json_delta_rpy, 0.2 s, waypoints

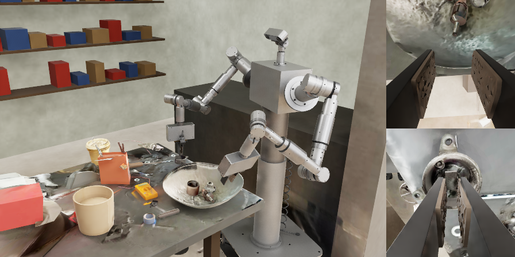R 453 -151 67, 0 0 -100, 100 -2 0, 8. L 435 417 177, 14 -48 -86, -96 -26 -1, 32. Camera 1018 1616 884, -32 -88 -34, -94 34 0

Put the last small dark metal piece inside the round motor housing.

{"right": {"position": {"x": -1.0, "y": -0.9, "z": -12.1}, "rotation": {"roll": 0.0, "pitch": -0.2, "yaw": -0.1}, "grip": 0.06}, "left": {"position": {"x": 0.2, "y": 0.1, "z": 0.2}}}
